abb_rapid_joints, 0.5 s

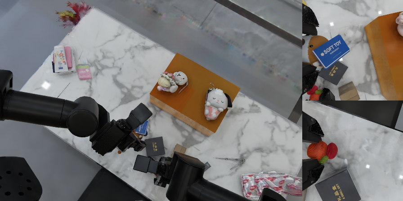R joints -58 -13 109 -99 -29 59 19, 231 50 35, -7 20 -98, 95 31 -1, 29. L joints -36 68 -74 -128 106 31 57, 284 197 150, 28 -7 -96, -25 -97 0, 52. Camera 185 57 1122, 24 16 -96, 55 -83 0
T_ROB_R: MoveAbsJ [-58.1,-13.2,108.5,-98.7,-28.5,59.2,19.0], vmax, fine, tool0;
T_ROB_R: g_MoveTo 29.1;
T_ROB_L: MoveAbsJ [-36.4,67.8,-73.7,-127.6,105.5,31.0,57.2], vmax, fine, tool0;
T_ROB_L: g_MoveTo 51.9;

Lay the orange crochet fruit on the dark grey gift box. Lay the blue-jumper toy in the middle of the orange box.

T_ROB_R: MoveAbsJ [-52.7,-15.0,97.7,-101.9,-32.5,68.0,12.9], vmax, fine, tool0;
T_ROB_R: g_MoveTo 0.0;
T_ROB_L: MoveAbsJ [-40.3,58.7,-66.8,-120.4,115.4,34.1,65.5], vmax, fine, tool0;
T_ROB_L: g_MoveTo 11.5;
